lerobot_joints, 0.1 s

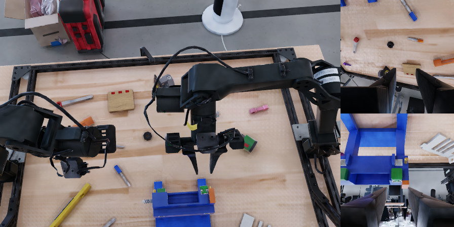R joints -7 111 97 -82 -46 -99, -79 -99 190, -72 1 -70, -2 -100 0, 30. L joints -11 81 72 -65 -23 87, 14 161 201, 34 -32 -89, 13 95 -29, 27. Camera -271 -10 904, 44 -3 -90, -8 -100 -1
{"right_j1.pos": -7.2, "right_j2.pos": 111.5, "right_j3.pos": 96.8, "right_j4.pos": -81.6, "right_j5.pos": -45.6, "right_j6.pos": -98.6, "right_grip.pos": 37, "left_j1.pos": -10.7, "left_j2.pos": 81.0, "left_j3.pos": 71.7, "left_j4.pos": -64.9, "left_j5.pos": -22.6, "left_j6.pos": 87.4, "left_grip.pos": 33}

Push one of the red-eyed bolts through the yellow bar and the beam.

{"right_j1.pos": -7.2, "right_j2.pos": 111.5, "right_j3.pos": 96.8, "right_j4.pos": -81.6, "right_j5.pos": -45.6, "right_j6.pos": -98.6, "right_grip.pos": 38, "left_j1.pos": -0.9, "left_j2.pos": 80.8, "left_j3.pos": 67.5, "left_j4.pos": -64.5, "left_j5.pos": -18.7, "left_j6.pos": 77.6, "left_grip.pos": 32}
